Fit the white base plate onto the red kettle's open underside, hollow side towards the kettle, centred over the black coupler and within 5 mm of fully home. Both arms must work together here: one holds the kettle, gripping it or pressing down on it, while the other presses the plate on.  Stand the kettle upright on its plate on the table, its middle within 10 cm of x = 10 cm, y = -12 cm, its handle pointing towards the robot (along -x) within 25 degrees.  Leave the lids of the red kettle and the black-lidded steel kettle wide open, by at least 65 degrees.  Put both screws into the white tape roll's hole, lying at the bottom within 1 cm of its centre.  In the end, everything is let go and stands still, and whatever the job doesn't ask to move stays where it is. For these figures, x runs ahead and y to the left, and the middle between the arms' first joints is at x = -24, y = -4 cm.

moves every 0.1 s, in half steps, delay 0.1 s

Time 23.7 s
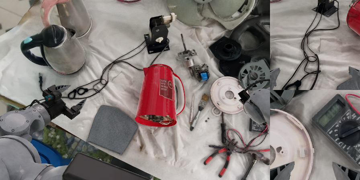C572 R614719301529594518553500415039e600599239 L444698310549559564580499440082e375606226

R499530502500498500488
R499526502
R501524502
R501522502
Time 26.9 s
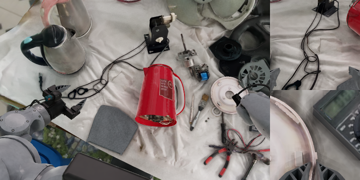C572 R614734302529594518554500416006e595612242 L444698310549559564580499440082e375606226

hold
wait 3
R497492490
R493484481
R496478478
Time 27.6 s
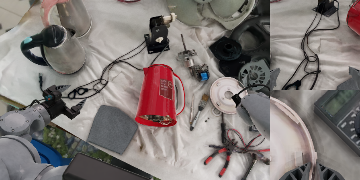C572 R613734301528594519554501416006e596611241 L444698310549559564580499440082e375606226

R499476482
R500474484
R499474482
R500478485
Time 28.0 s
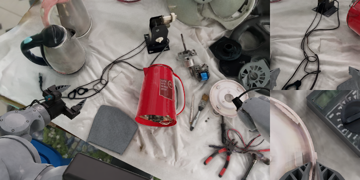C572 R611730297528594518554500416005e599607237 L444698310549559564580499440082e375606226

R501476489
R502470493
R503466495
R503466495
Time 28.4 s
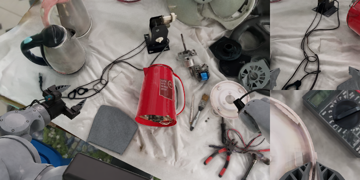C572 R611725294528594518554500416005e601604233 L444698310549559564580499440082e375606226

R503468495
R502468493
R502468493
R503478497
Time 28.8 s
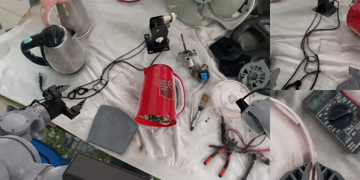C572 R610719293528594518554500416005e603600230 L444698310549559564580499440082e375606226

R504488501
R502496501
R502498501
R502498501
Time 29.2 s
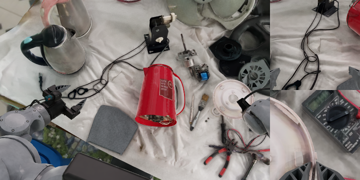C572 R610717293528594519554500416005e603599228 L444698310549559564580499440082e375606226

R504498501
R504498501
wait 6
R487502499501498504495e501502496
R452508499505494517495e505508480
R406510499511486539495e509514456
R372500494517482553495e511516435
R358474489523482562495e511512418
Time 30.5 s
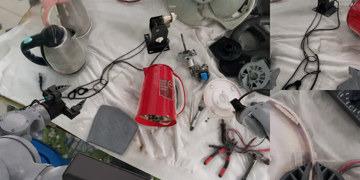C572 R597718294509596526559516421005e604600223 L444698310549559564580499440082e375606226

R355440486529482567495e507504407
R368404480531482566495e504494401
R386376471532482562495e498484401
R409360463530484556495e493474407
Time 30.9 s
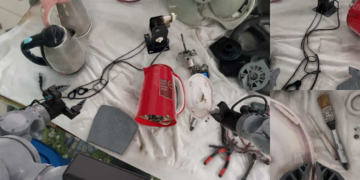C572 R567702292459580543552559439005e606601206 L444698310549559564580499440082e375606226

R431364455523484547495e490466420
R450380456518486536495e489464437
R465406464513490525495e491470453
R481442476506494515495e493480473
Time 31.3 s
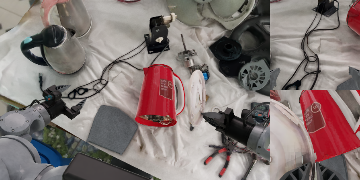C572 R552675285431555548535583456005e604595191 L444698310549559564580499440082e375606226

R495476489504498505495e497492488
R499494498
hold
hold
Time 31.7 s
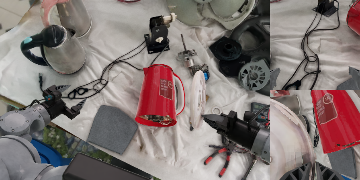C572 R551670283428551548533585459005e603593188 L444698310549559564580499440082e375606226

hold
L506498500499502498500e502504499
L527496501502506491500e505516496
L556490501503510482500e511536493
L585480499505518474500e518552491
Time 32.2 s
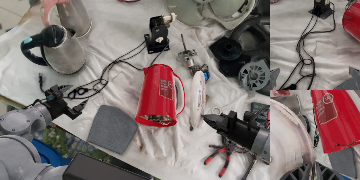C572 R551671283428551548532585459005e603593188 L448698310554556563578496437082e376609225

L612468498507524465500e526566495
L631456495510530460500e532580502
L650440488513538457500e541588512
L660424479516544454500e548592522
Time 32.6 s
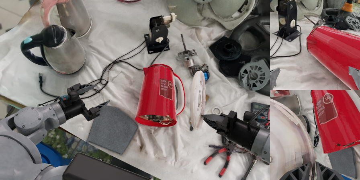C572 R551671283428551548532585459005e603593188 L473691307578537551560481422082e381622225

L661412468521548455500e555592535
L654406456523550456500e560586544
L638402445524552460500e562578551
L619408436526552466500e562566558
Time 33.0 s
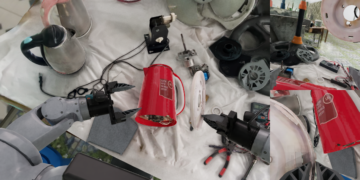C572 R551671283428551548532585459005e603593188 L505673297598504520521481404082e392639232

L596418436526548472500e557554557
L571436443523542477500e552540552
L550452457518532483500e541528543
L529474476512518490500e526516526
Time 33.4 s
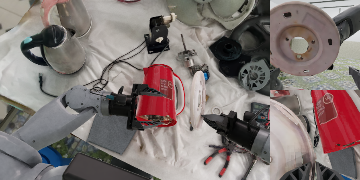C572 R551671283428551548532585459005e603593188 L522658284598484486486496401082e402649242

L512488490505508496500e511506509
L503498497
hold
hold
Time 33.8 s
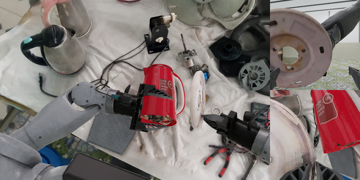C572 R551671283428551548532585459005e603593188 L525656282596482480480500402082e405651245

hold
L512498497
L523498494501500502500
L529494492501498504500
L529490492
L526490491
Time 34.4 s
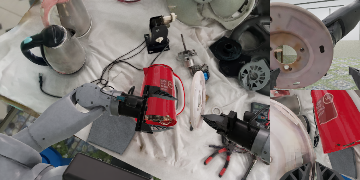C572 R551671283428551548532585459005e603593188 L529656281597485480480500402082e407652245

L525492493500500500500
L521494494
L520494497501500502500
L520494497
